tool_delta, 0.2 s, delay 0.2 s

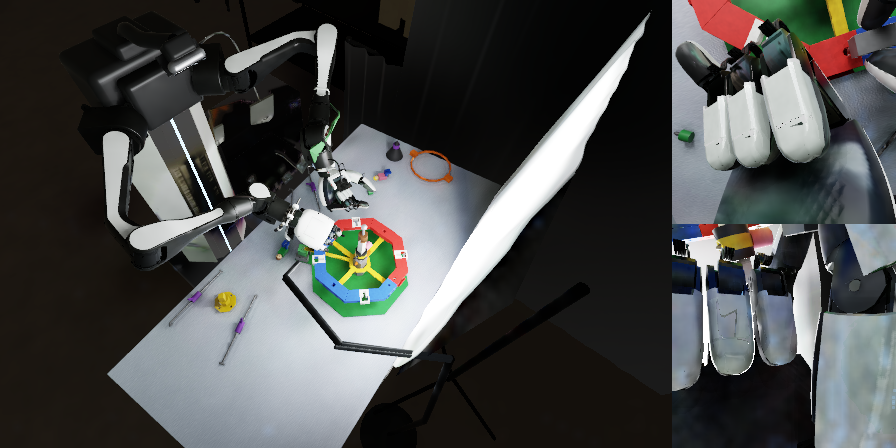R -18 899 555, 59 51 63, -74 2 67, 13, tips 39 88 66, 40 49 70, 23 74 8, 39 72 -5, 53 72 -17. L 95 856 642, 93 34 12, -28 89 -35, 39, tips 29 -105 73, 31 -40 75, 20 -74 9, 32 -73 -5, 47 -73 -20. Camera 1024, 0 84 54, 100 0 0

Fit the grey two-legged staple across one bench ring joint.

R503501503499499497487t500500500i500500500 L500500500500500500506t500501500i500499500r500500500
